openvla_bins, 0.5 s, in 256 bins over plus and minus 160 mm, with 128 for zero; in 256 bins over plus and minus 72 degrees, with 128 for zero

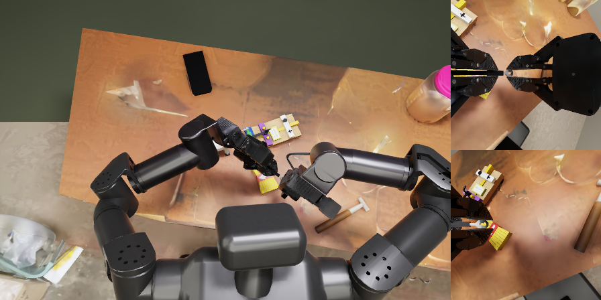R 197 101 1200, -5 2 100, -61 79 -4, 15. L 150 66 1199, 58 48 66, -61 79 -4, 10. Camera 1315, 1 -32 -95

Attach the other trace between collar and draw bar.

128 127 128 128 128 128 78 129 130 129 128 128 128 0
